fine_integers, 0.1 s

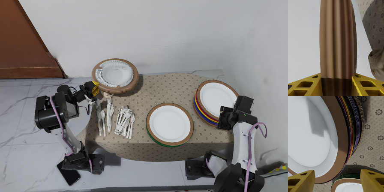R 228 -373 145, 46 -3 -89, -88 15 -46, 54. L 381 288 138, 69 -72 -8, -7 4 -100, 29. Camera -159 19 965, 51 1 -86, 5 -100 2
22769,-37295,14466,-17899,21053,-4719,5421,38079,28833,13838,-7689,18495,-17250,2934

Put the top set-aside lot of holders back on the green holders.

23332,-37960,15256,-17619,20798,-4871,5510,38079,28830,13834,-7680,18508,-17267,0
